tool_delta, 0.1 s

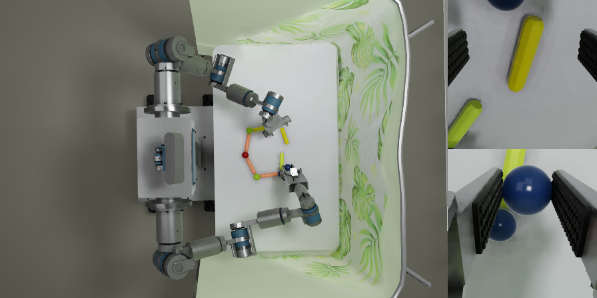R 342 1910 -85, -4 94 34, 99 -1 15, 33. L 306 1930 93, 29 95 -10, 81 -19 55, 74. Camera 1991, 2 100 0, 100 -2 0

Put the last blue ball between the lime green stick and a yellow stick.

R498501499500500500489 L496500502503499473502
